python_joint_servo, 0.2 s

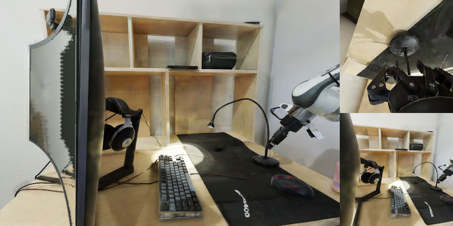R joints -76 50 54 -116 -18 156 -65, 624 -184 100, 37 36 -86, -69 73 1, 59. Camera 18 407 375, 97 -16 -16, -16 -99 0
arm.servo_j([-1.328, 0.875, 0.945, -2.018, -0.319, 2.718, -1.138])
arm.gripper.move(0.059)

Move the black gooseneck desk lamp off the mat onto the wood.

arm.servo_j([-1.310, 0.901, 0.931, -2.019, -0.320, 2.768, -1.125])
arm.gripper.move(0.019)
